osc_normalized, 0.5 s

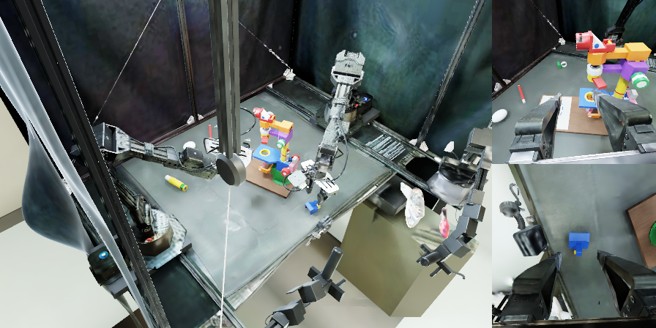R -242 -26 73, 1 11 -99, 97 -22 -1, 51. L 5 92 243, 44 -87 -22, -89 -45 1, 44. Camera -682 661 1017, 54 -46 -71, -66 -75 0

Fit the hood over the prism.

[-0.002, 0.011, -0.104, -0.003, -0.005, -0.004, -0.68, 0.000, 0.000, 0.000, 0.000, 0.000, 0.000, -0.50]
